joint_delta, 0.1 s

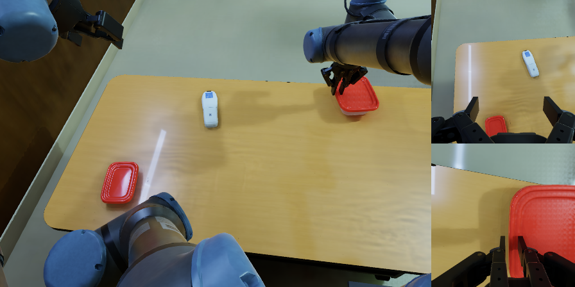R joints -72 -119 -95 -56 90 7, 641 -240 58, 0 -1 -100, 18 -98 1, 19. L joints -49 -53 -115 -81 68 40, 385 330 397, 49 -7 -87, -9 -100 3, 88. Camera -105 2 760, 58 13 -81, 14 -99 -7

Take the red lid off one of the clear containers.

R500498498504500500498 L425473439586458517500
